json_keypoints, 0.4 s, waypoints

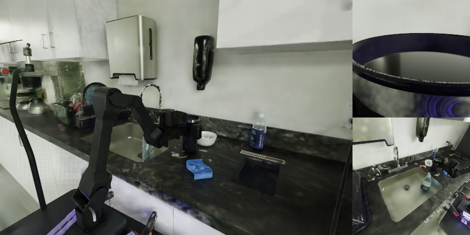R 504 -60 126, 99 -12 1, -12 -99 0, 75. Camera -212 -435 379, 81 53 -26, 55 -84 1
{"arm": {"points": [384.9, -45.9, 125.3, 509.6, -12.9, 126.2, 498.5, -107.1, 126.4]}}

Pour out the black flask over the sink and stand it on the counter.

{"arm": {"points": [385.0, -45.6, 118.3, 507.3, -33.1, 118.9, 500.9, -86.8, 119.2]}}
